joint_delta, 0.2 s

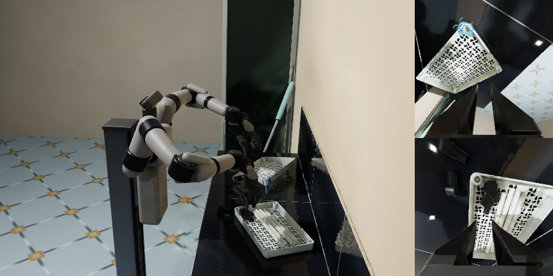R joints -66 43 -70 -116 -16 30 -80, 453 -56 84, 1 -1 -100, 84 55 0, 29. L joints -69 76 -60 -129 -4 70 -80, 424 295 173, 3 13 -99, -89 -44 -8, 25. Torso joints 577. Base. Camera 496 -1553 925, -14 93 -34, 99 15 0

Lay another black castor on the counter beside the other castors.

R503481502512507571503499 L500500500500500500500501 B500500500
